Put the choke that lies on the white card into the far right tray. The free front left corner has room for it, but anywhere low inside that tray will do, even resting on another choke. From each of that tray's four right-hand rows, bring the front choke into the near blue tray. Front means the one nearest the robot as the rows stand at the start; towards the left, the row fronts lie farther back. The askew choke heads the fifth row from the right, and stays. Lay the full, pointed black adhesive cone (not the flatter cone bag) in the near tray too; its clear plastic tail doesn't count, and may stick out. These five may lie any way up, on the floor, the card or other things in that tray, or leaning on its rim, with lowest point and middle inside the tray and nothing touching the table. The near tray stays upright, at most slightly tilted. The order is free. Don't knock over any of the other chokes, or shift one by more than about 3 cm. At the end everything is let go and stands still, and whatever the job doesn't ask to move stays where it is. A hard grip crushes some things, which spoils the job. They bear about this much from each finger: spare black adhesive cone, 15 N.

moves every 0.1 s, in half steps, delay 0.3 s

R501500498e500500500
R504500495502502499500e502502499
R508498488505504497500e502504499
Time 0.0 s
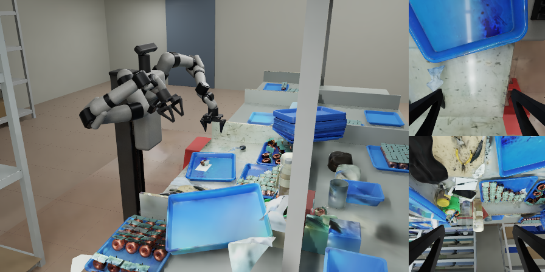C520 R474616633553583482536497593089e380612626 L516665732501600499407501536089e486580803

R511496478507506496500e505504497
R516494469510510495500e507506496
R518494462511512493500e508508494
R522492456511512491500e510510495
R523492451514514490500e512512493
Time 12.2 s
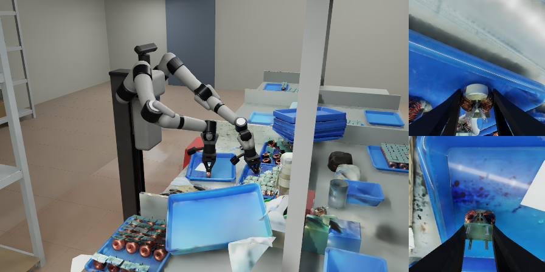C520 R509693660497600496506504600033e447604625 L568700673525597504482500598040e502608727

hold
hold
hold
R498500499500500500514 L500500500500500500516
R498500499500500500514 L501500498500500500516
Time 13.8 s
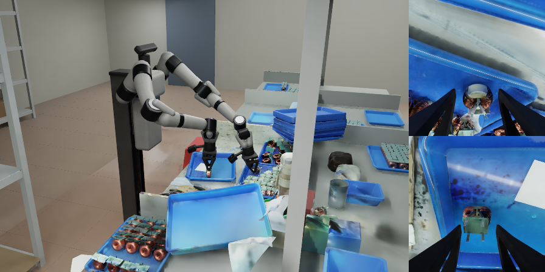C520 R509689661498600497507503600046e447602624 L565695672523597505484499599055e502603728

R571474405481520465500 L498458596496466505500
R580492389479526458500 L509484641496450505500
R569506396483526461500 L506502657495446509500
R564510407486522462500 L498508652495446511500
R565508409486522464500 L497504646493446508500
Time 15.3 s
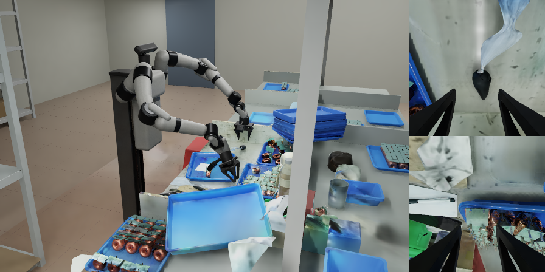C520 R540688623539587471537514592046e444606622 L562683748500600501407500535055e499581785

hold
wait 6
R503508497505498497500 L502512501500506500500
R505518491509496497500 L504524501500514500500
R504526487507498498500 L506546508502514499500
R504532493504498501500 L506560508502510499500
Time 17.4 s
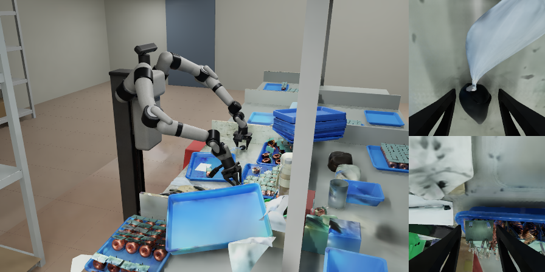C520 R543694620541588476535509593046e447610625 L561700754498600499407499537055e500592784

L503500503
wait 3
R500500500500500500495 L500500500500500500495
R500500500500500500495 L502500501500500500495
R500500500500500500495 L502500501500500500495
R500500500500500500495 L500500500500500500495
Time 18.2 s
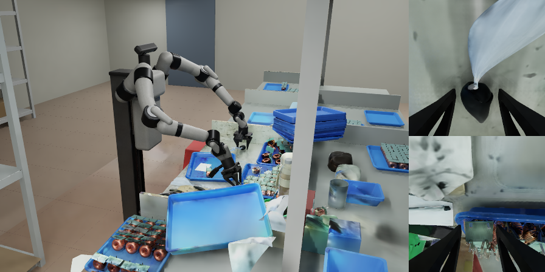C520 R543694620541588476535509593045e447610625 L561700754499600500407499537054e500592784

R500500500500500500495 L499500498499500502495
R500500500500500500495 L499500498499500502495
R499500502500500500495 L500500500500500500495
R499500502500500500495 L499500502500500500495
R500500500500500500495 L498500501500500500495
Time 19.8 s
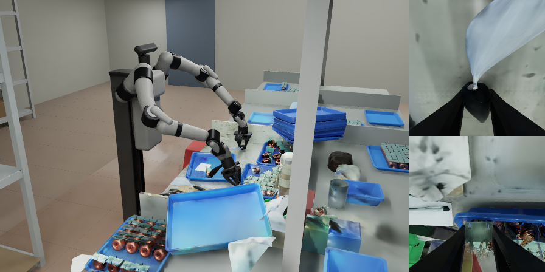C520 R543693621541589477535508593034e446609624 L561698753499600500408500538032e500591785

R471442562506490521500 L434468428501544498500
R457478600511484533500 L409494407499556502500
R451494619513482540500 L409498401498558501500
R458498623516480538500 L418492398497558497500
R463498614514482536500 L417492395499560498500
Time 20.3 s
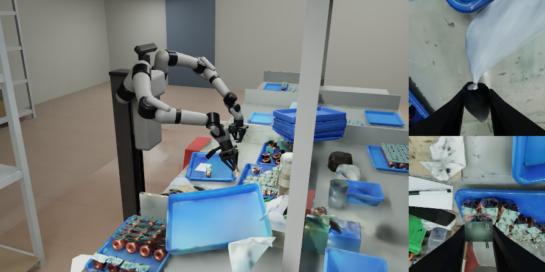C520 R537676631531593483530508595034e445599622 L550686743498600501417498556032e497580787

R475534576510484535500 L412494398498558499500
R487564548510484530500 L413496400498558499500
R495570522508490523500 L432518423500550500500
R495562515509492519500 L450540443500544500500
R503540511506496508500 L474556475502534501500
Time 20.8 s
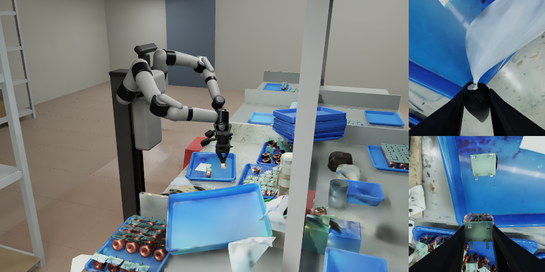C520 R526679657501600497513503599034e456598629 L530685721499600500452500588032e498578783

R505526512 L489562495502526501500
R504510507 L500546500500512500500
R503502505 L498532499
L497516497
Re503492503 L501508498
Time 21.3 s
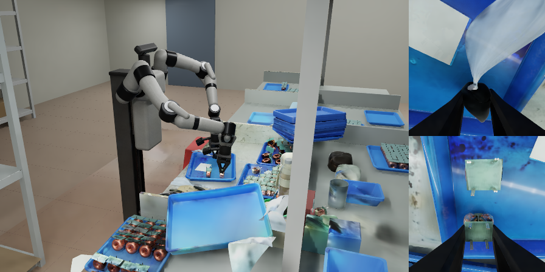C520 R525693658488599500508501600034e464608639 L519695709499600501486499599031e503585773

Re503490503
hold
hold
hold
hold
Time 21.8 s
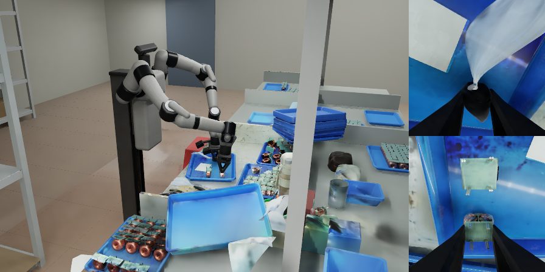C520 R525693659488599501507500600034e464607639 L518699709499600501488499599031e503588772

hold
hold
hold
R498502499500500500514 L500500500500500500524
R498502499500500500511 L500500500500500500524
R500500500500500500506 L500500500500500500513
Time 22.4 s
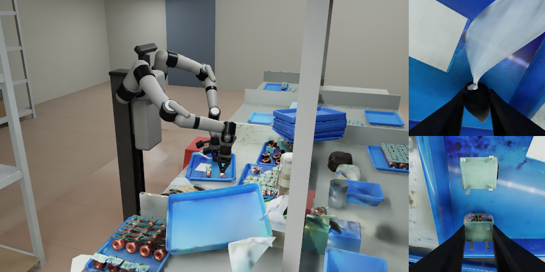C520 R525693659488599501508500600034e464607639 L519699709499600501488499599031e503588772

hold
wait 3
R500482500 L500482500
R502466501 L500466500
R516436488499502498500 L503430511
R529416480497504495500 L506404527
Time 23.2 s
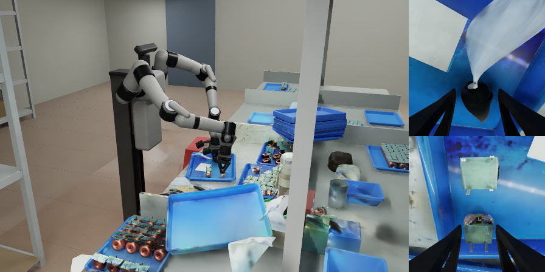C520 R525694659488599501508500600045e464607639 L519699709499600501488499599054e503588772

R553436464490518478500 L520406565
R570466450486532464500 L527424598
R568492441485538460500 L528436615
R570498442486538458500 L524438612
R568500450487536460500 L524442593
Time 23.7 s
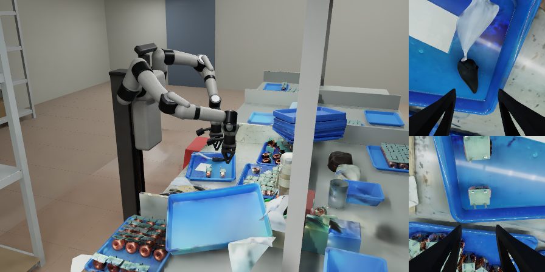C520 R534679656499600499517501599045e464598636 L520681716499600500490500599054e498575781

R565502457490534464500 L522450580
R548526467494520477500 L515468555
R534548477499506491500 L512480537
R519548491 L507490517
R512534508 L503494505
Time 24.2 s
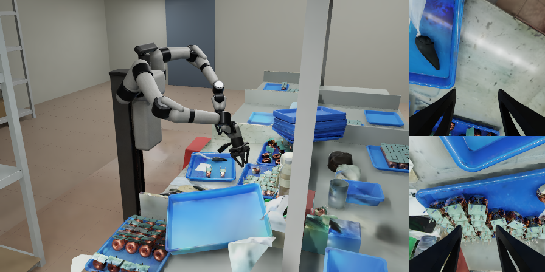C520 R552678642531593482548502588045e458602631 L525668740498600501488499599054e485564794

R509514511
R504502507
hold
hold
hold
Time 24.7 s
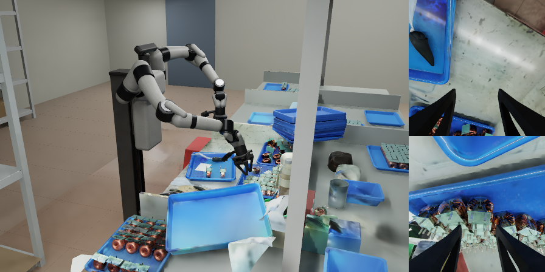C520 R556687640532593481549501587045e461607635 L526667743498600501488499599054e483562796

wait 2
R505514497
R507528498499498502500
R506536500
R506534506
R506518506
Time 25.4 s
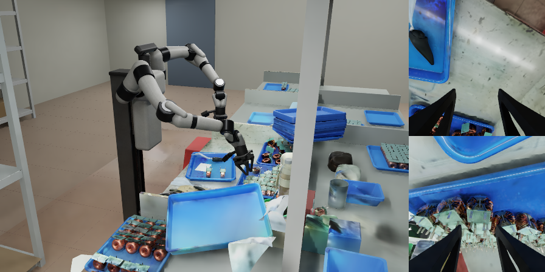C520 R557687639533592480549501587045e462607636 L526666743499600501488499599054e483562796

R504506507
R501502504
hold
hold
hold
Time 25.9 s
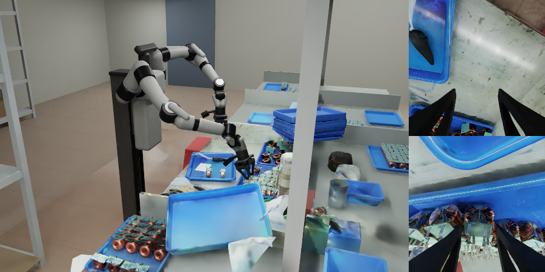C520 R558692639532593481549502587045e464609639 L526666743499600501488499599054e483562796

R500502500502500499476
R500502500500500500476
R498502499500500500488
R498502499500500500488
R498502499500500500488
R496482501
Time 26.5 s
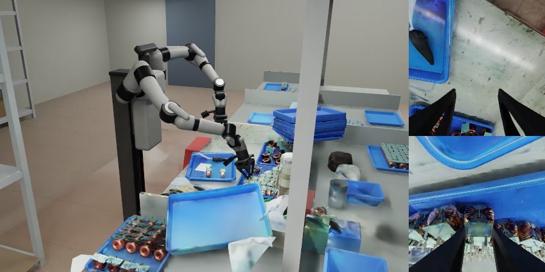C520 R558692639533593482548500588033e464609639 L526666743499600501488499599054e483562796

R493464504
R485428508
R480396511
R462414536497490497490
R438452559497480497490
R415492585499474502490
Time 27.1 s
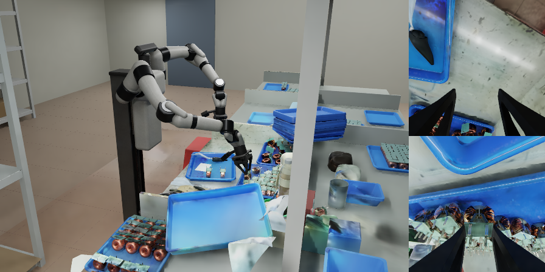C520 R555685643531594483548500588033e460606635 L526666743499600501488499599054e483562796

R410502588499474502490
R419500586500474500490
R421502587498474499490
R446534559499476498490
R466562536501478498490
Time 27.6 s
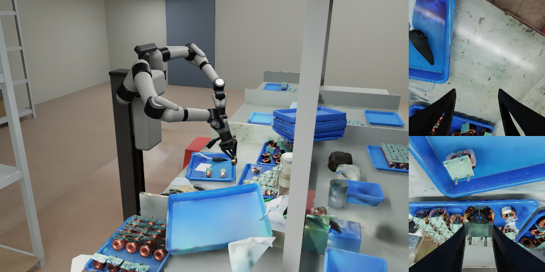C520 R538676664535593490528500596033e450600626 L526666743499600501488499599054e483562796

R484572510499486502490
R491562510501488502490
R501540511502492499490
R503526505
R503512505
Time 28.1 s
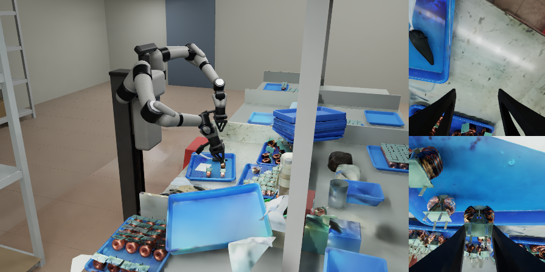C520 R527688674537593495510501599033e447605625 L526666743499600501488499599054e483562796

R500502506
R501498504
hold
hold
R501498504
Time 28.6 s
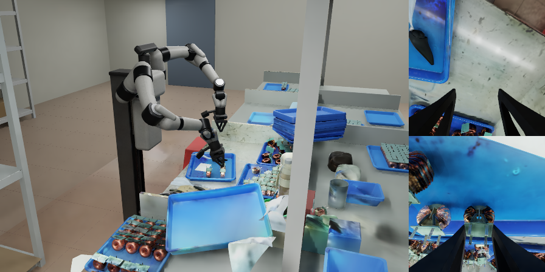C520 R528693675537593496508501600033e448608626 L526666743499600501488499599054e483562796

hold
hold
R499500502500500500514
R499500502500500500512
R500500500500500500509
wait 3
R498478499
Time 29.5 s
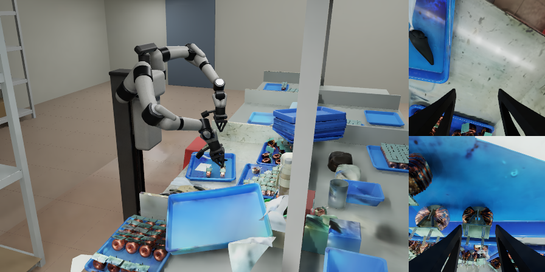C520 R527693675537593496508501600044e448607626 L526666743499600501488499599054e483562796

R492458500
R504436487
R519428466495502496500
R565450438494506486500
R595480420494508479500
R607506411496510480500
R602510425498508480500
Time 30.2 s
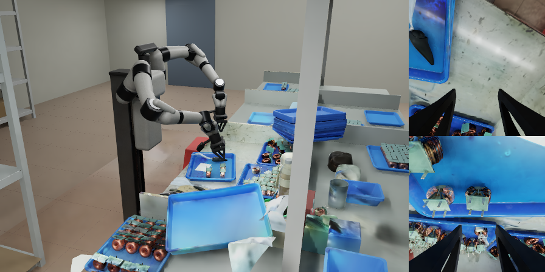C520 R531680673540592497508500600044e447602625 L526666743499600501488499599054e483562796

R605506432498506480500
R602506433498506480500
R582524456500504487500
R565542480500502494500
R541546502
